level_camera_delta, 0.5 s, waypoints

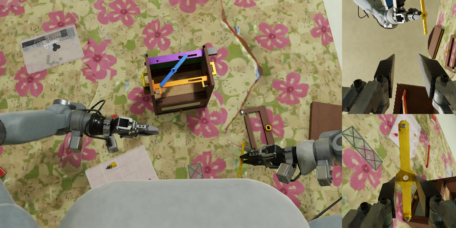R 227 993 118, -84 55 -1, -50 -75 43, 26. L -49 938 196, 99 -2 -11, 1 99 -15, 29. Camera 1200, 0 97 26, 100 0 0

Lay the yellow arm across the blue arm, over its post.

R341450537521481552474 L500500500500500500501
